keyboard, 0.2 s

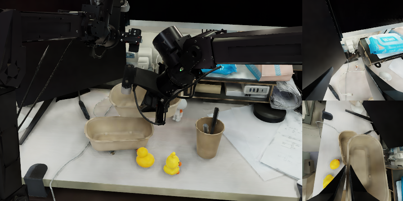R -17 453 650, -52 79 31, 6 -33 94, 6. L -86 373 873, 28 50 82, 95 0 -32, 77. Camera 610, 0 55 83, 100 0 0

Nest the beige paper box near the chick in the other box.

R> a14 f5 s2 k1 q3 j1 x5
